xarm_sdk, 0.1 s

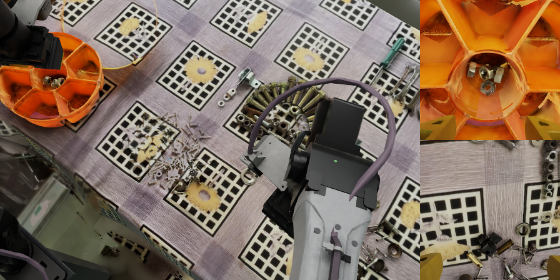R 367 -106 119, 18 6 -98, 98 -6 18, 69. L 280 407 121, 13 7 -99, 53 -85 1, 46. Camera 154 -91 749, 29 23 -93, 61 -79 0
right.set_servo_cartesian([366.6, -106.2, 118.8, 169.9, -3.9, 87.0])
right.set_gripper_position(627)
left.set_servo_cartesian([280.5, 407.1, 120.7, 179.5, -8.6, 32.3])
left.set_gripper_position(418)

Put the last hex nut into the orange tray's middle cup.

right.set_servo_cartesian([366.7, -106.2, 119.0, 169.8, -3.9, 87.0])
right.set_gripper_position(635)
left.set_servo_cartesian([270.8, 400.8, 140.7, 179.6, -10.7, 32.2])
left.set_gripper_position(630)
